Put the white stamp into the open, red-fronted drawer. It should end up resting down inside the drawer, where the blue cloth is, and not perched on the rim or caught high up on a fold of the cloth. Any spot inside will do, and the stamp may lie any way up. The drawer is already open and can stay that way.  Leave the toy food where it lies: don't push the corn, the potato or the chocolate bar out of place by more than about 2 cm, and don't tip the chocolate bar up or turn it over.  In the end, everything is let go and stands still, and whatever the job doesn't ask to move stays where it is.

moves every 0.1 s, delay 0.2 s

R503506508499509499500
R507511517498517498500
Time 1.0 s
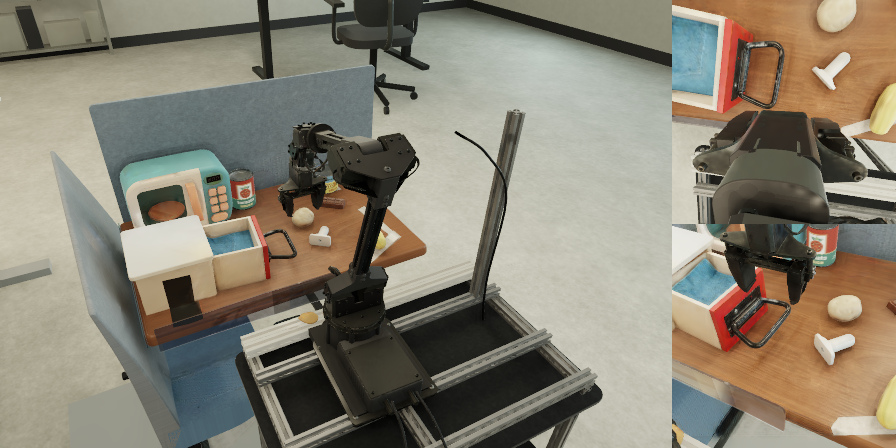C535 R481631448489599505416493446049

R512523529497525497500
R518530539497531496500
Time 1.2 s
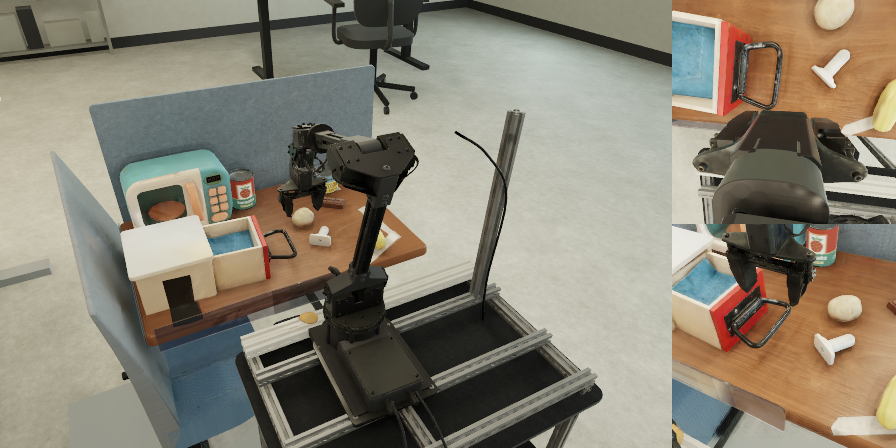C535 R481633449490599503411493455049

R518533535495533496500
R516533529494533496500
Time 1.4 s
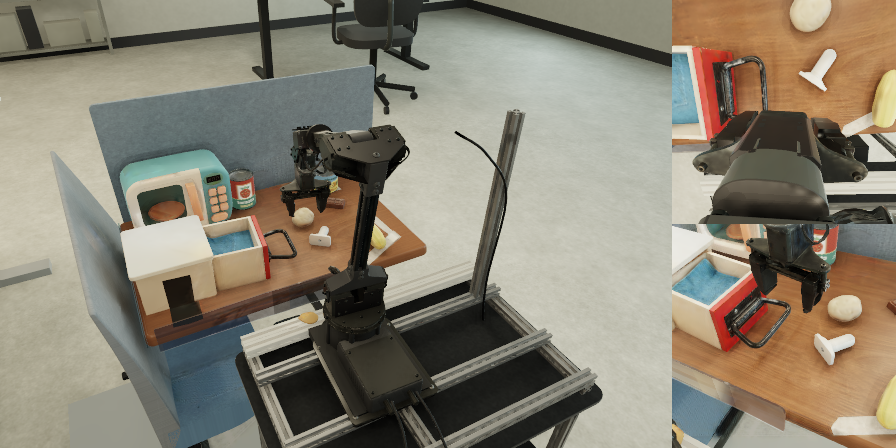C535 R483638456493600504403494476049

R511525521496527496500
R509519515497522496500
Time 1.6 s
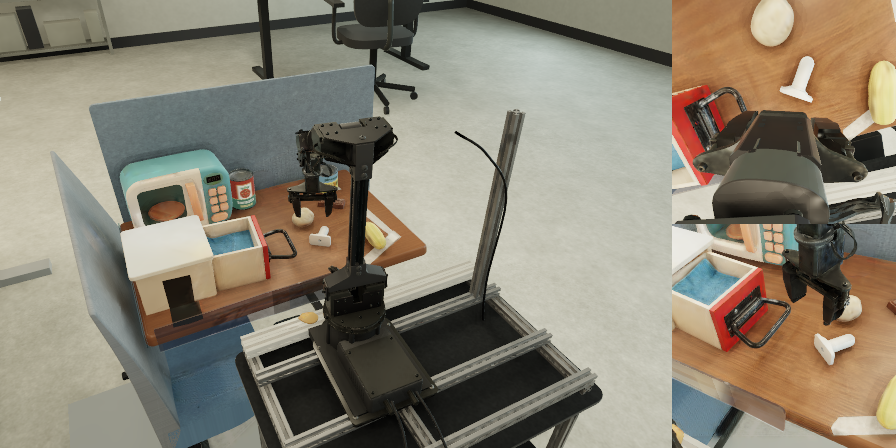C535 R485643461496600502400496494049

R505509509499512498500
R503504505
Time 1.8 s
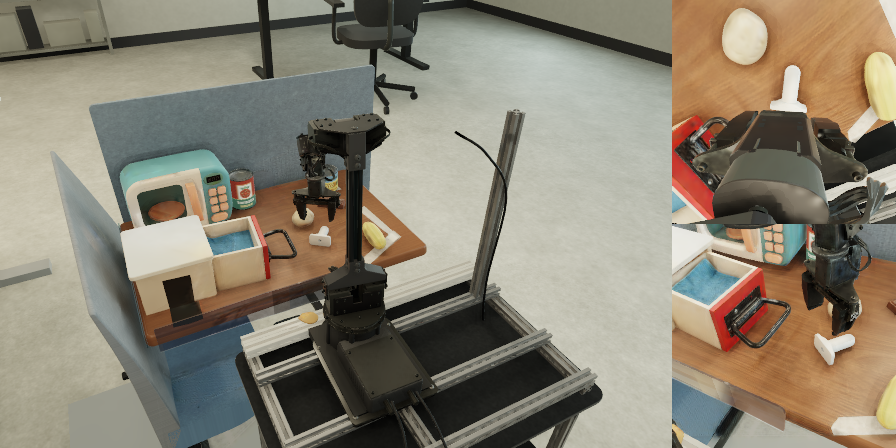C535 R487647464498600500401499513049

R503501503
R503500503
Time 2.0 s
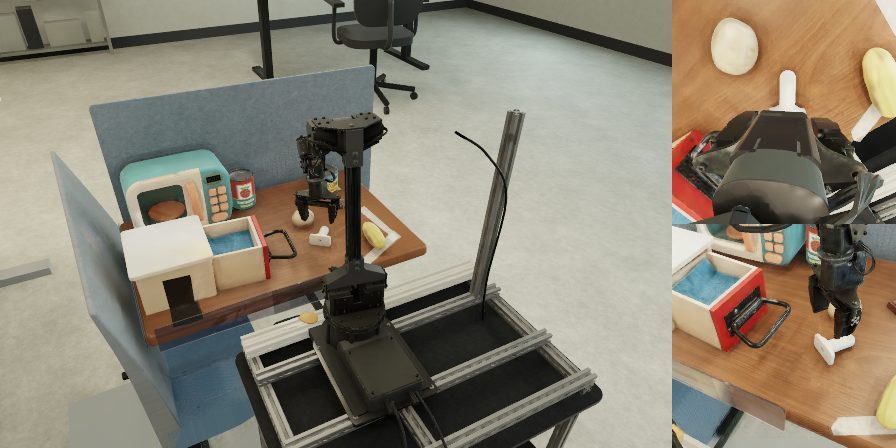C535 R487649465499600498402500519049

R503500503
R502501503
R502500503
hold
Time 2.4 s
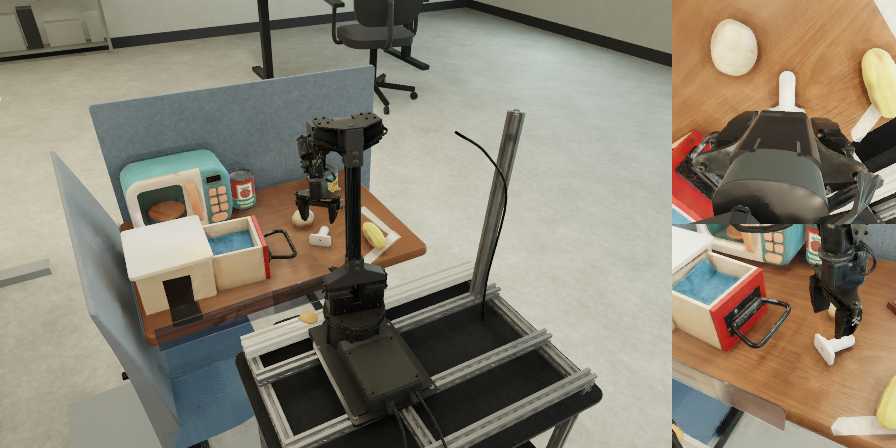C535 R488649466500600499402500519049

hold
hold
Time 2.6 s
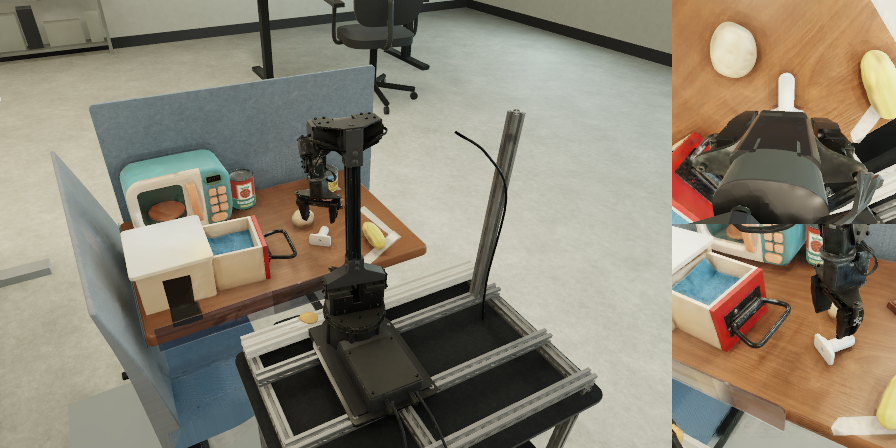C535 R488649466500600499402500520049

hold
R504511505
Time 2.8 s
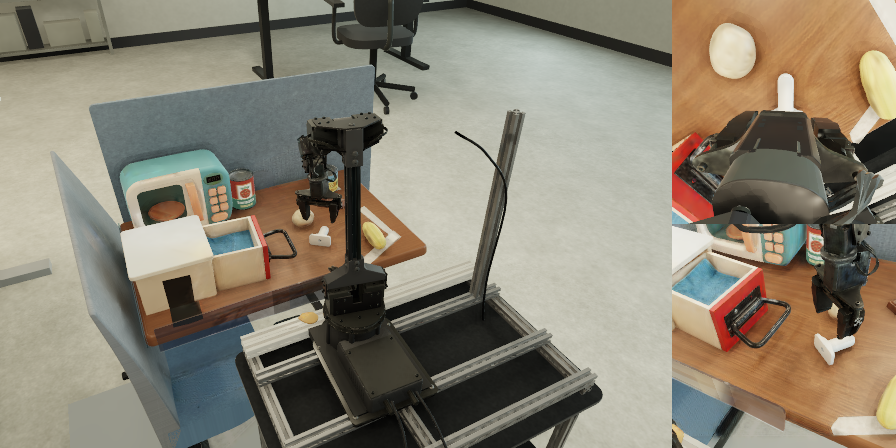C535 R488649466500600499402500520049

R506521511
R506528507
R504530503
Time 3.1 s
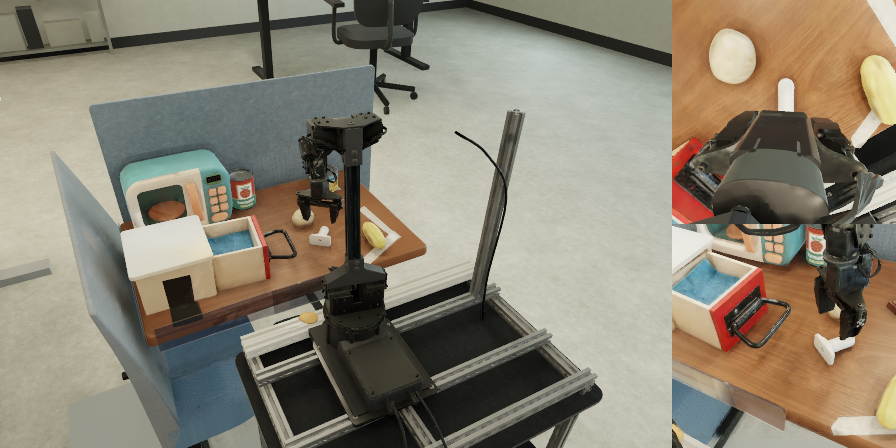C535 R489652468499600500402499521049

R502524499
R501519497
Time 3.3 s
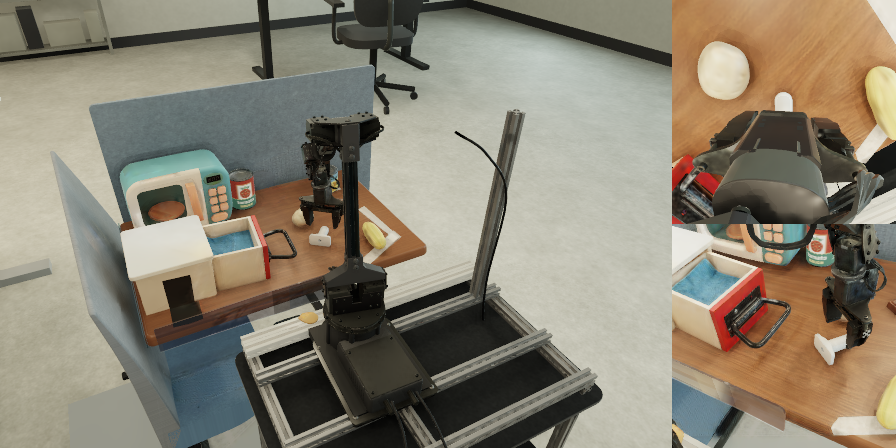C535 R489657471499600502402499522049

R501510497499499500460
R501504497498499500460
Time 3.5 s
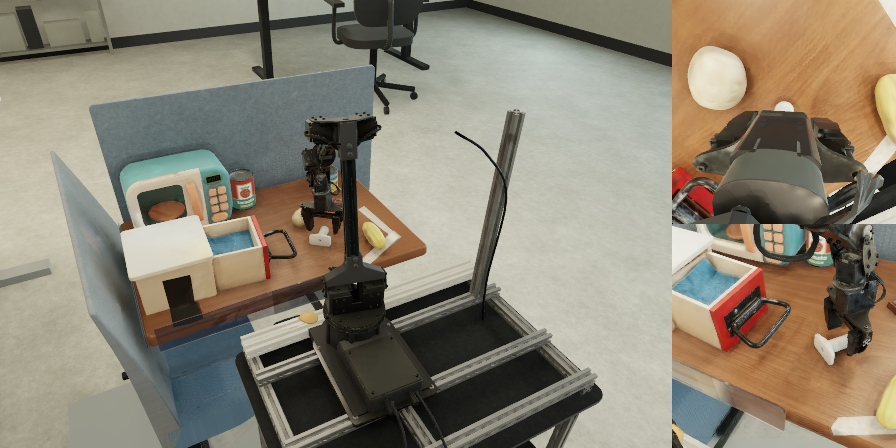C535 R490661471499600502402499522049

R501501498499499500473
R500500498499499500489
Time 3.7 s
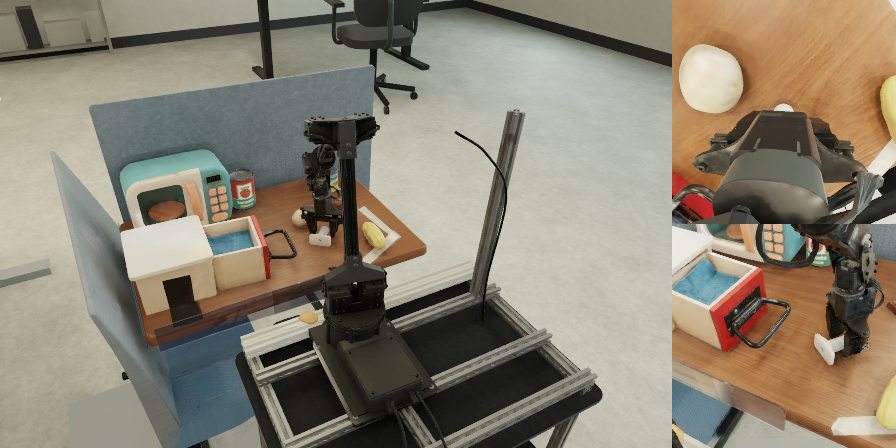C535 R490662470499600501402499522019

R500501498499499500489
R500501498499499500489
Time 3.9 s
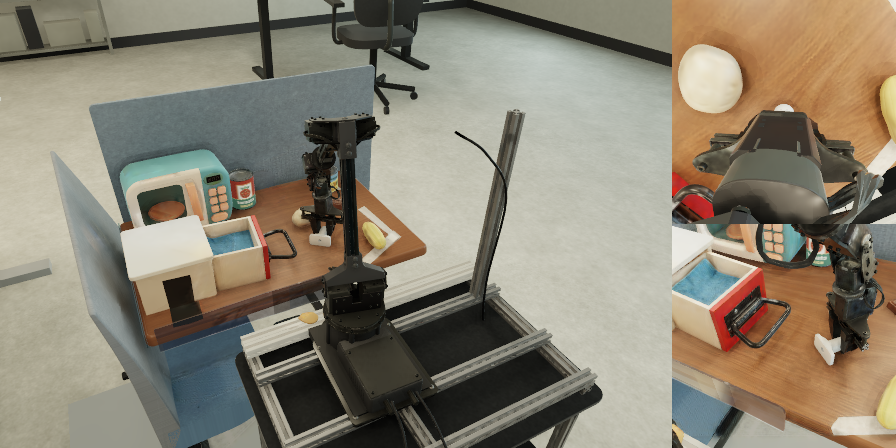C535 R490662470499600501402499522019

R500492498
R500483498
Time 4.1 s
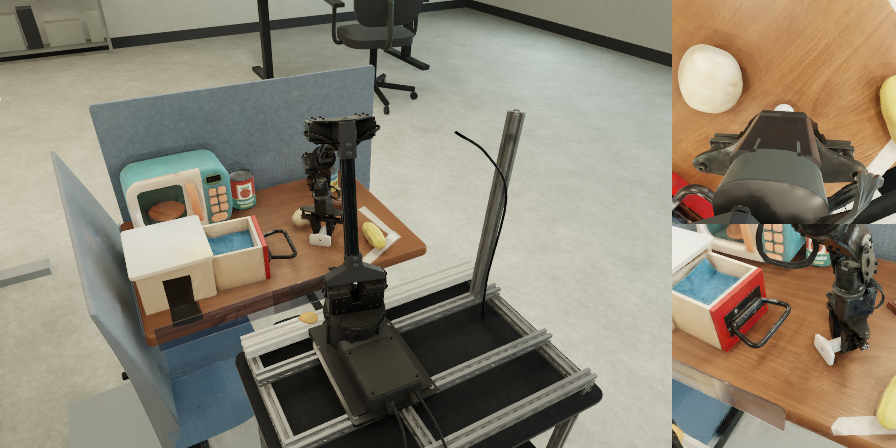C535 R490662470499600501402499521019

R498472498
R495463499
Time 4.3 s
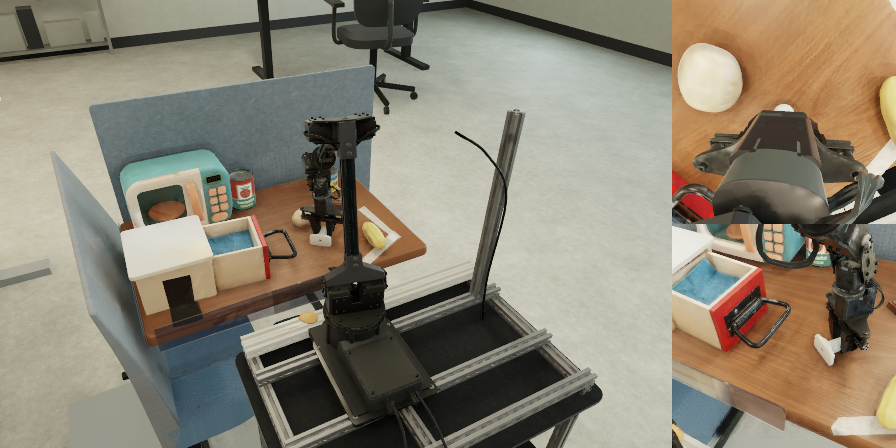C535 R490661470500600500402500521019

R493465501
R492473500503499501490
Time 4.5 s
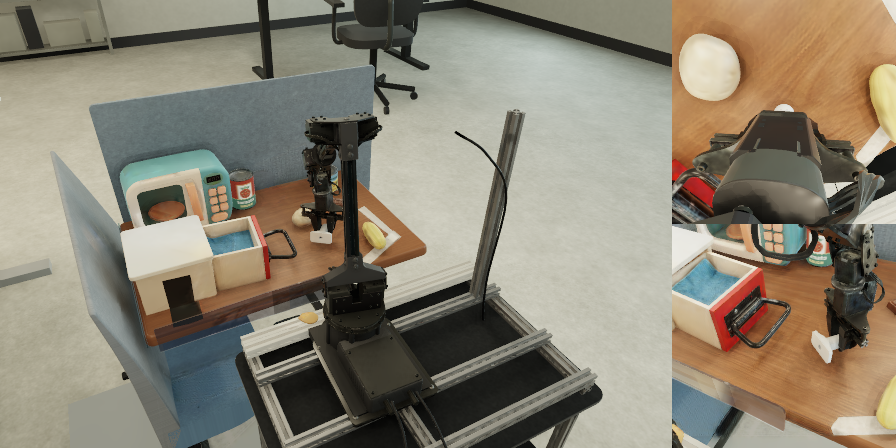C535 R490657468500600497402501521019

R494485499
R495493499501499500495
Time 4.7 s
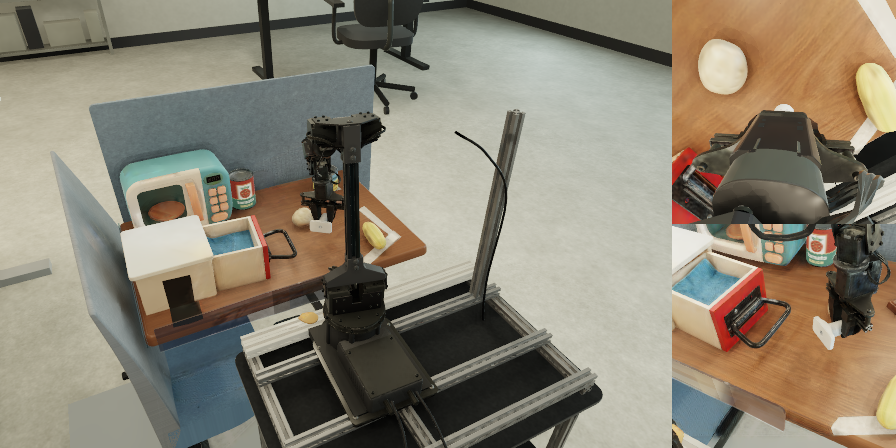C535 R490651469500600499402501522015

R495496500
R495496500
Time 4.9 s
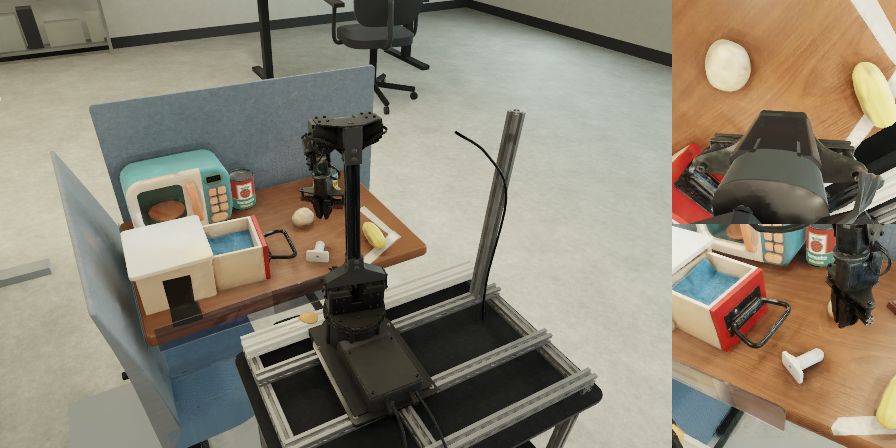C535 R490649469500600499402500521004

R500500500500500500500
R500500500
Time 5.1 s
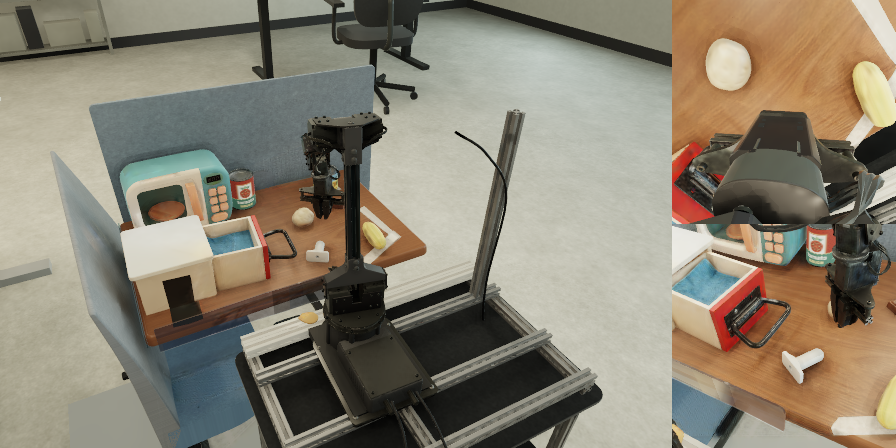C535 R490649469500600499402500521004

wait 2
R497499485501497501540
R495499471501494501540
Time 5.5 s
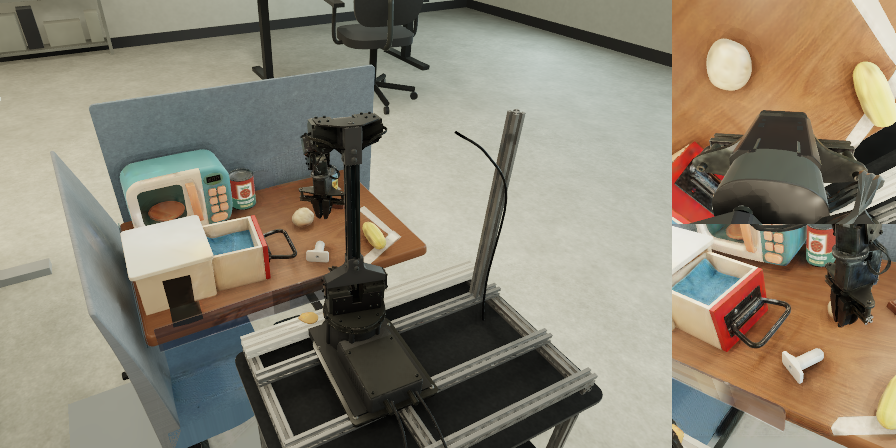C535 R490649469500600499402500521004

R495499468501492500530
R494500473502491500511
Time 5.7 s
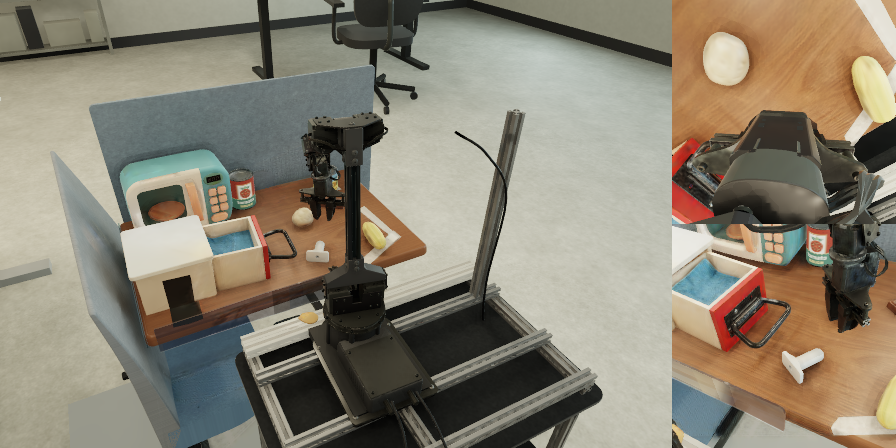C535 R490649465500600498402501521027

R495500485501494501500
R497499495501497501500
